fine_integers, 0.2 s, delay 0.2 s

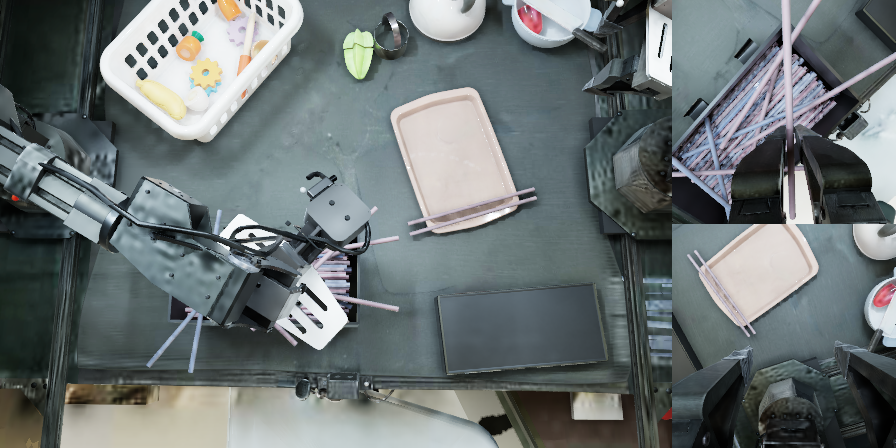R 54 -279 278, 10 34 -94, 96 -27 0, 62. L -184 49 211, 15 -18 -97, -69 -72 3, 4. Camera -250 -8 838, 21 3 -98, 1 -100 -3
5432,-27918,27843,-23114,-17456,-4211,6180,-18444,4932,21074,27968,-11195,3163,358

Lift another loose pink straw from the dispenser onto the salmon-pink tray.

5423,-27905,27833,-23138,-17449,-4197,6180,-13917,-674,20681,27111,-12481,2872,0
